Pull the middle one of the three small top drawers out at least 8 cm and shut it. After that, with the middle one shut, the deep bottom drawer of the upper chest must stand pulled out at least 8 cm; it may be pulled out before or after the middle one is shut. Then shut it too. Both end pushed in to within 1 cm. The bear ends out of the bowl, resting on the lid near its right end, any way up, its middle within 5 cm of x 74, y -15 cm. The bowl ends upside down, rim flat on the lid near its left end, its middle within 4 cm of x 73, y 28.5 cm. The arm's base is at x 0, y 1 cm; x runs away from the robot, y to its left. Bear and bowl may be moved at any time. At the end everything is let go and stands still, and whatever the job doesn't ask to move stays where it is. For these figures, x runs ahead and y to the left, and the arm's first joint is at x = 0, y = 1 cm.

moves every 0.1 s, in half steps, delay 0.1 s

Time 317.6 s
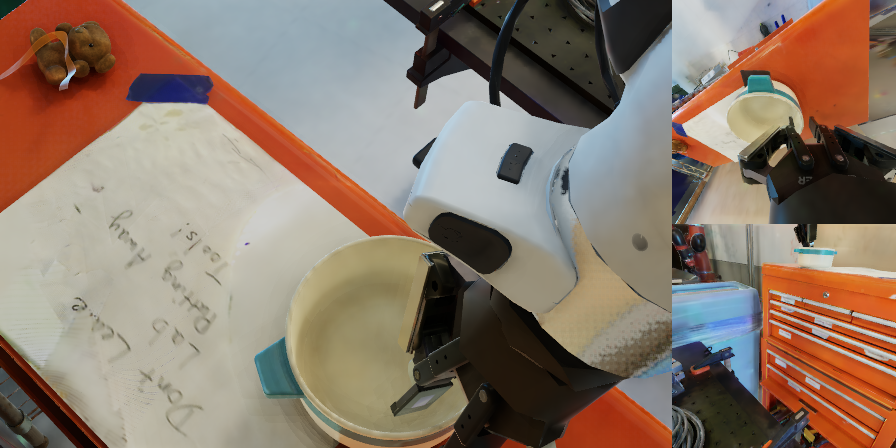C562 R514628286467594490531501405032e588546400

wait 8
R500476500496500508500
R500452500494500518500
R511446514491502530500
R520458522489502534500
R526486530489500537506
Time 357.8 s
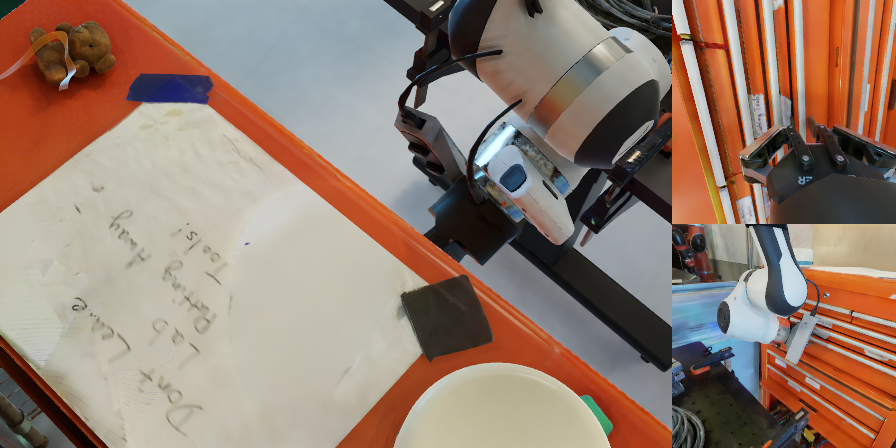C562 R506698329428541444532591525029e590563387

R502500496
R502500496
R502500496
R502500496
hold
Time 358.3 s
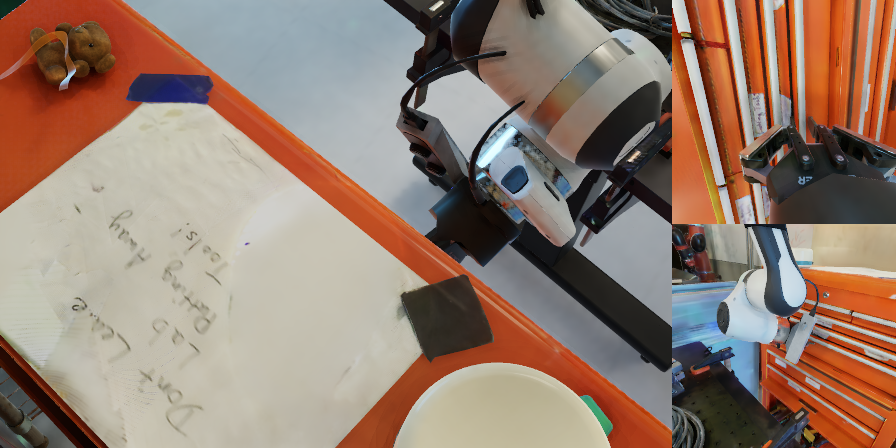C562 R507698329428540444531592525029e590563387

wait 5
R513492510
R527484522
R544472536
R550466547
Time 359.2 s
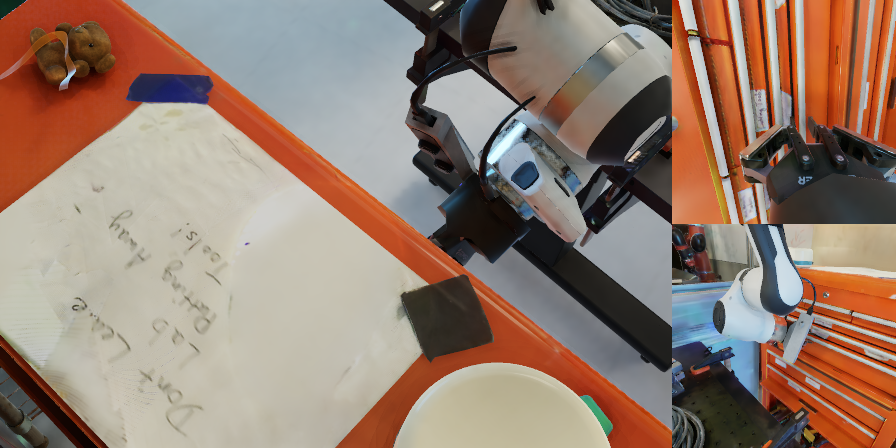C562 R511696331428540443531592525029e592560388

R529478533
R526464533502500499540
R527444537502500499540
R532436541500500497540
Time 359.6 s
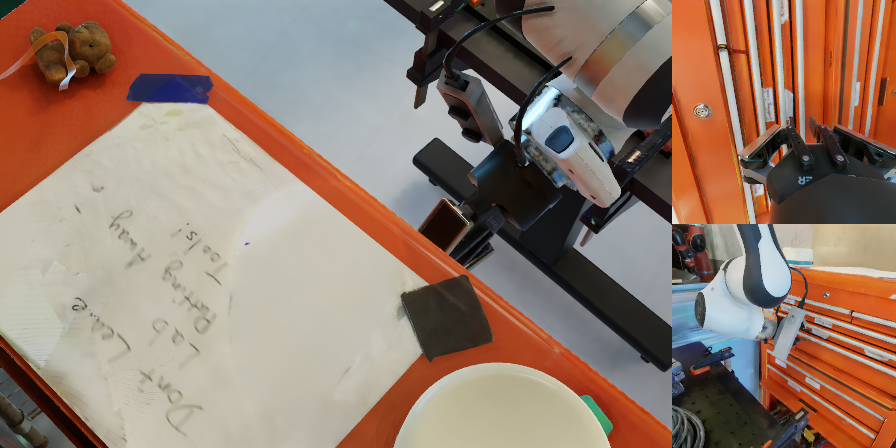C562 R516690335428540443531592525036e595553391

R525448531502500499540
R511486517502500499539
R506502511502500499531
R505504509502500499522
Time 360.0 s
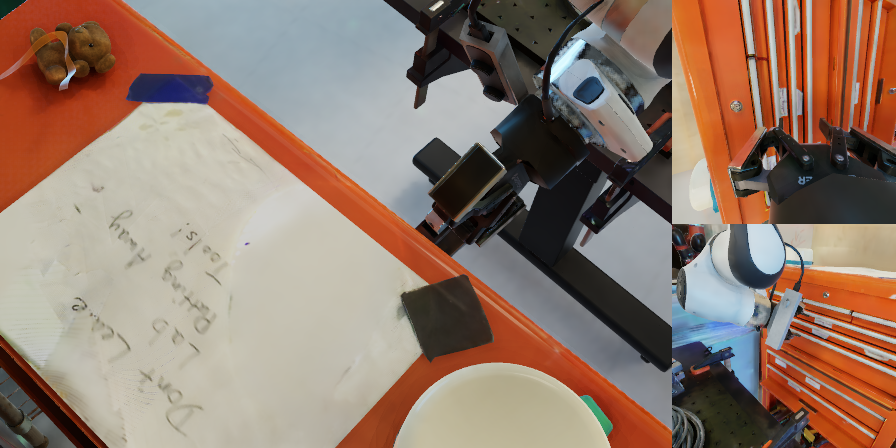C562 R519682339428540443531592525070e598544398

R503504510502500499514
R503504510502500499505
R503504510
R502502506
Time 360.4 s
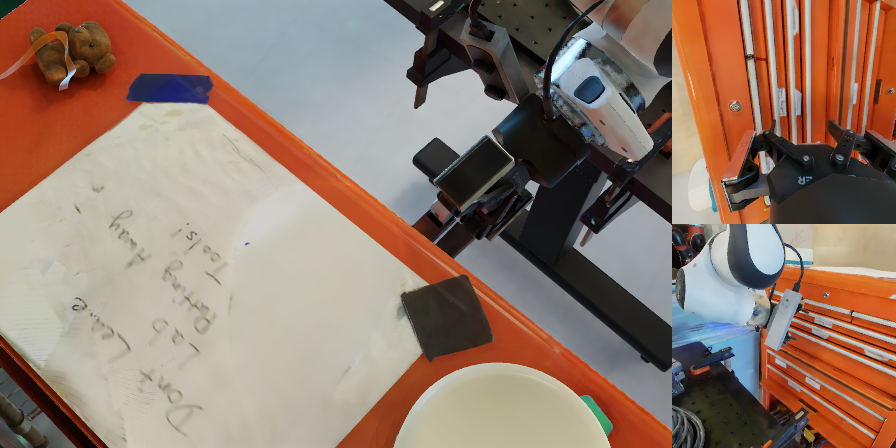C562 R520682340428541443531591526088e598544398

hold
hold
hold
hold
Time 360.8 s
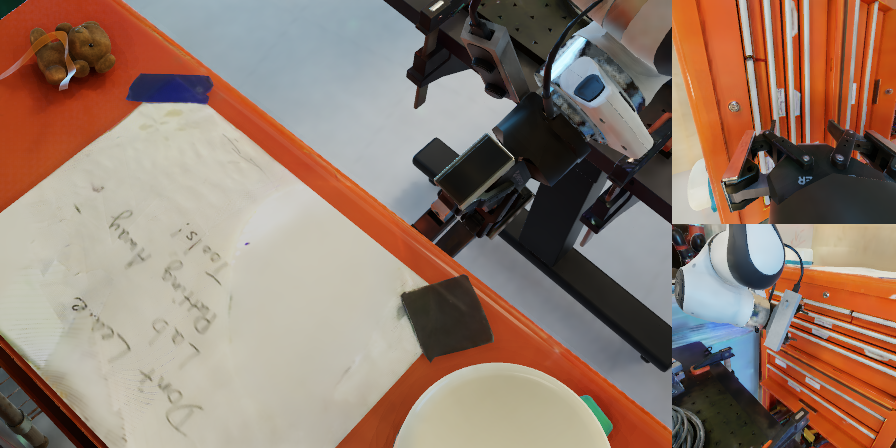C562 R520682340428541443532591526088e598544398

hold
hold
hold
hold
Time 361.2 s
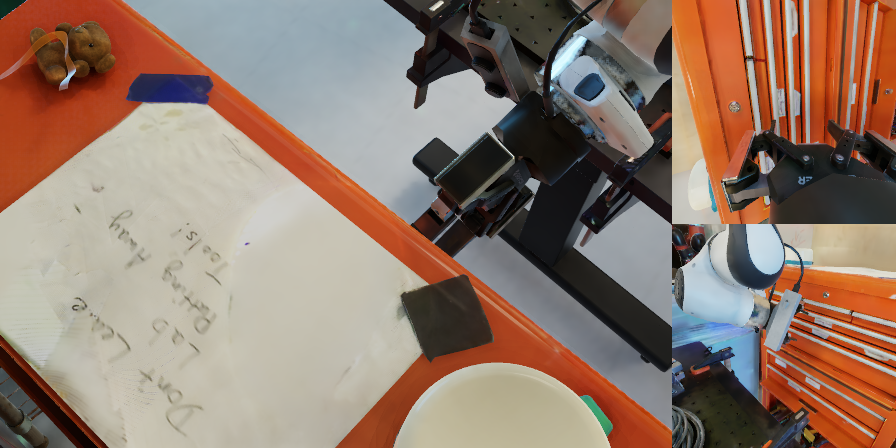C562 R520682340428541443532591526088e598544398

hold
hold
hold
hold
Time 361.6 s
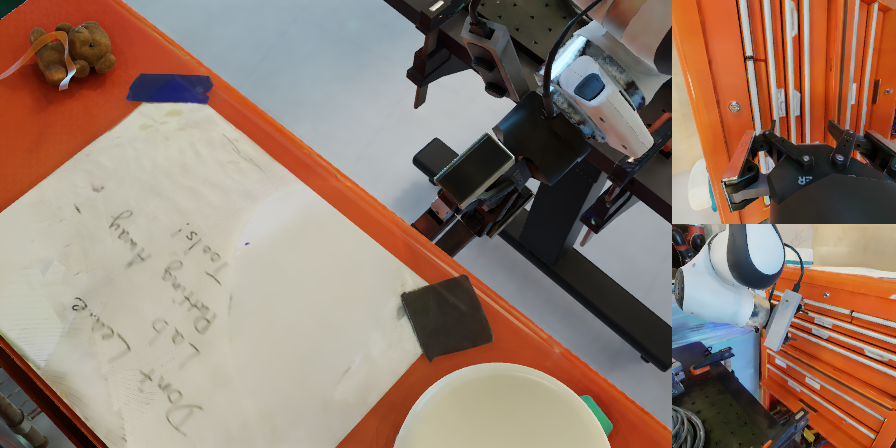C562 R520682340428541443532591526088e598544398

done
